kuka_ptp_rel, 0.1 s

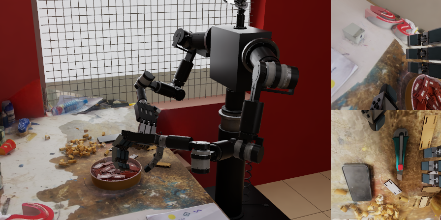R joints 112 -76 -85 -90 -116 -84 93, 399 -159 39, 30 -40 -87, -69 -72 9, 114, tips -113 -41 144, -160 -171 125, -136 -195 130, -108 -212 122. L joints -96 -69 -141 89 -83 -83 -76, 580 375 150, 25 32 -92, 96 -21 19, 58, tips -112 60 135, -120 128 137, -94 145 136, -70 163 128. Camera 938 1678 887, -32 -88 -34, -94 34 0

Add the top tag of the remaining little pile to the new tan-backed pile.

R: PTP_REL {A1 -0.76, A2 -0.07, A3 0.13, A4 -0.82, A5 -0.04, A6 0.07, A7 0.08}
L: GRIP(57.2)
